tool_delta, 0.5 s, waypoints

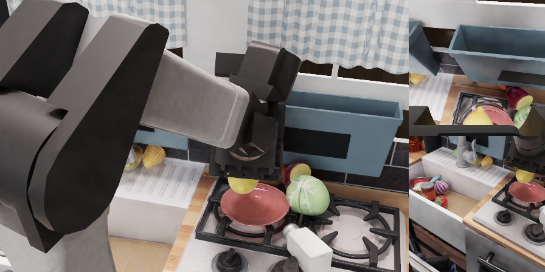R 54 471 593, 6 63 78, 99 3 -10, 39. Camera 562, 0 57 82, 100 0 0

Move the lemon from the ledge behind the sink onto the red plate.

R486515509502499497461
